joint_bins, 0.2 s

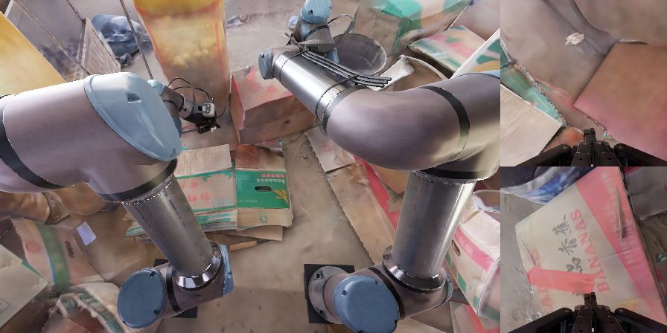R joints -72 -127 -75 -47 89 -70, 812 -126 339, 36 11 -93, -93 3 -35, 0. L joints -71 -117 -113 -38 57 146, 615 171 216, 21 -51 -83, 74 -47 47, 0. Camera 82 0 945, 42 3 -91, 3 -100 -1

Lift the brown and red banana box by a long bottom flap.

128 128 128 128 128 128 0 127 126 130 129 128 127 0
